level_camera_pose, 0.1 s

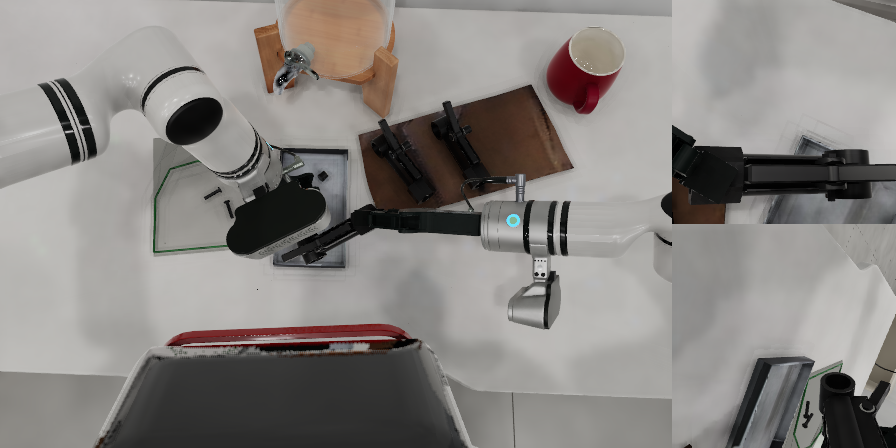R 43 681 217, -89 41 19, -46 -83 -33, 30. L -51 723 238, 22 97 2, -90 22 -38, 10. Camera 796, 0 96 29, 100 0 0
R511670304411541519454417467030 L487681310522597502410522462010

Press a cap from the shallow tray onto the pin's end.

R511670304411541519454417467000 L487682308524597500410522461000
